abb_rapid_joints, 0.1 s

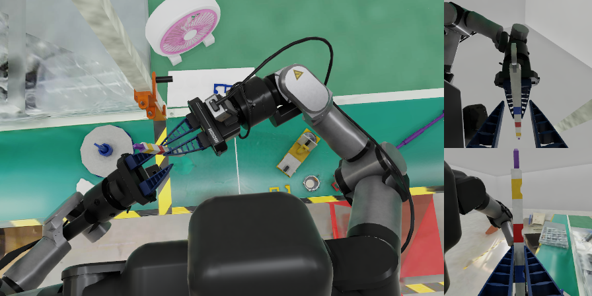R joints -46 -34 31 -97 46 -69 18, 260 101 423, -43 90 5, 90 43 0, 14. L joints 6 60 -38 -108 12 -65 -113, 252 120 346, 38 -81 45, 90 43 1, 36. Camera 129 3 1147, 17 -1 -99, -8 -100 0
T_ROB_R: MoveAbsJ [-46.4,-33.7,30.6,-96.6,45.9,-68.8,18.1], vmax, fine, tool0;
T_ROB_R: g_MoveTo 13.8;
T_ROB_L: MoveAbsJ [6.2,60.2,-38.1,-107.8,12.0,-65.2,-113.2], vmax, fine, tool0;
T_ROB_L: g_MoveTo 36.4;

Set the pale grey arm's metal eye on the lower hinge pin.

T_ROB_R: g_MoveTo 0.0;
T_ROB_L: MoveAbsJ [5.8,59.8,-38.0,-108.8,12.3,-63.8,-113.1], vmax, fine, tool0;
T_ROB_L: g_MoveTo 35.9;
